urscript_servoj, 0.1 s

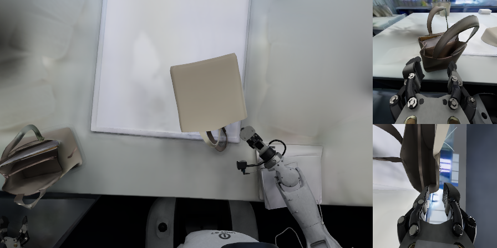R joints -87 -54 68 -96 -158 13 -19, 455 -125 149, 72 69 -3, -7 11 99, 33. L joints 160 -49 -144 -74 44 -52 40, 154 695 269, 99 -2 -16, -2 -100 0, 60. Camera 394 149 1598, 6 -4 -100, -1 -100 4
servoj([-1.5147, -0.9475, 1.1870, -1.6690, -2.7518, 0.2283, -0.3384]) # right
rq_move(185) # right
servoj([2.7928, -0.8500, -2.5143, -1.2927, 0.7594, -0.9033, 0.7051]) # left
rq_move(128) # left

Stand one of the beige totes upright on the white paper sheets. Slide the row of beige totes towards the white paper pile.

servoj([-1.4511, -0.9884, 1.1589, -1.6297, -2.7548, 0.2070, -0.3476]) # right
rq_move(186) # right
servoj([2.7162, -0.8566, -2.4800, -1.3052, 0.9119, -0.7842, 0.7919]) # left
rq_move(130) # left
